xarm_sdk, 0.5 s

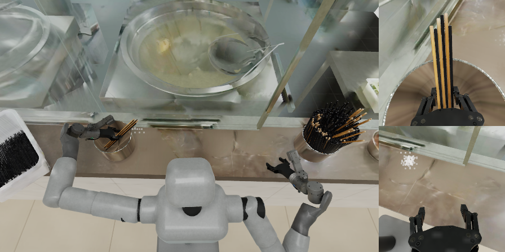R 260 -441 185, 77 27 -58, 35 -93 3, 72. L 464 409 125, 37 -60 -71, -87 -49 -3, 34. Camera -155 24 1202, 53 -2 -85, -1 -100 2
right.set_servo_cartesian([259.8, -441.5, 185.3, 176.5, -54.7, 23.6])
right.set_gripper_position(850)
left.set_servo_cartesian([463.8, 409.4, 125.0, -177.2, -45.0, -62.6])
left.set_gripper_position(404)

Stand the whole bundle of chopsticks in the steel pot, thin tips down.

left.set_servo_cartesian([460.9, 415.8, 114.2, -179.6, -48.2, -60.6])
left.set_gripper_position(0)
